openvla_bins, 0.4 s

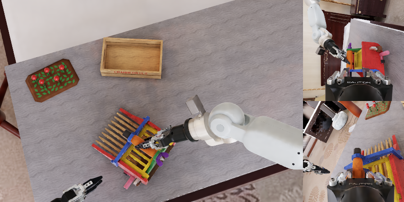R -35 134 1248, -82 28 50, 41 -32 86, 27. L -155 235 1196, 79 -47 40, -14 49 86, 35. Camera 1458, 0 -33 -95

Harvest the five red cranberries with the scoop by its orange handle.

109 117 121 130 131 137 0 128 128 128 128 128 128 90
